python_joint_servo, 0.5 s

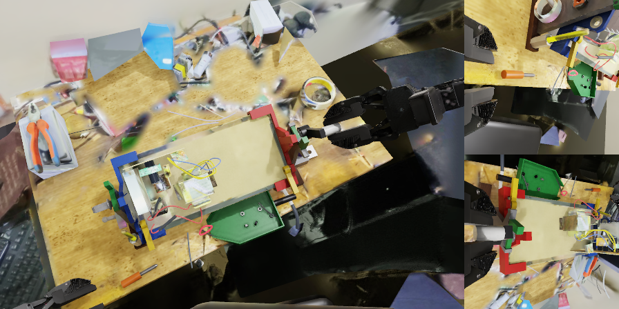R joints -77 -81 94 -98 -30 -24 48, 435 -245 214, 19 75 -64, 89 14 43, 20. L joints 96 82 41 -102 36 -32 -31, 227 306 55, 27 -76 -59, -94 -33 0, 31. Camera 157 24 823, 40 -9 -91, -21 -98 0
right.servo_j([-1.352, -1.416, 1.643, -1.709, -0.516, -0.426, 0.829])
right.gripper.move(0.020)
left.servo_j([1.682, 1.431, 0.713, -1.778, 0.632, -0.556, -0.542])
left.gripper.move(0.031)

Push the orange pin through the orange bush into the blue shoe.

right.servo_j([-1.346, -1.423, 1.648, -1.718, -0.509, -0.427, 0.826])
right.gripper.move(0.000)
